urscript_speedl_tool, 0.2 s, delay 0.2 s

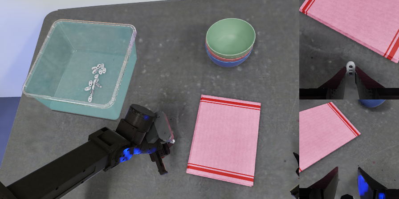R 248 695 213, -27 65 72, 80 -26 54, 25. L -67 778 284, 49 83 27, 30 13 -94, 11. Camera 844, -13 87 48, 99 15 0

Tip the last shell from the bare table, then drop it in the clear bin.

speedl(in_tool([0.000, 0.000, 0.000, 0.00, 0.00, 0.00]), a=5) # right
rq_move(180) # right
speedl(in_tool([0.172, 0.015, 0.077, 0.38, 1.11, -0.41]), a=5) # left
rq_move(255) # left
